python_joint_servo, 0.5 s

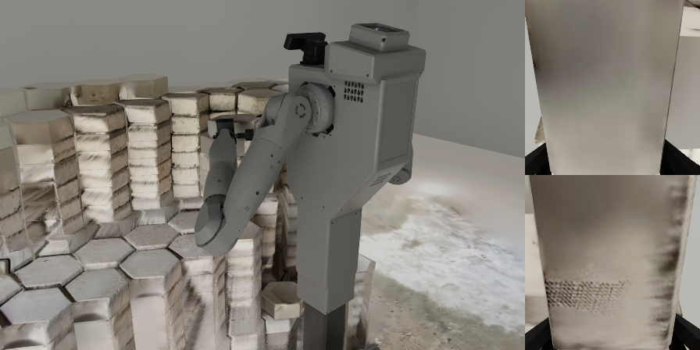R joints 0 -38 26 143 58 -15 33, 442 -26 1368, 79 61 -7, 8 2 100, 74. L joints -17 46 -2 -144 -42 4 27, 435 149 1368, 81 -58 -11, -11 3 -99, 74. Camera -1037 1148 1836, 73 -59 -34, -63 -78 0
right.servo_j([-0.005, -0.657, 0.457, 2.490, 1.012, -0.263, 0.570])
right.gripper.move(0.074)
left.servo_j([-0.289, 0.811, -0.027, -2.518, -0.739, 0.070, 0.467])
left.gripper.move(0.074)

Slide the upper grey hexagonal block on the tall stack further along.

right.servo_j([-0.008, -0.652, 0.455, 2.488, 1.016, -0.250, 0.581])
right.gripper.move(0.032)
left.servo_j([-0.319, 0.816, -0.011, -2.532, -0.740, 0.070, 0.457])
left.gripper.move(0.034)
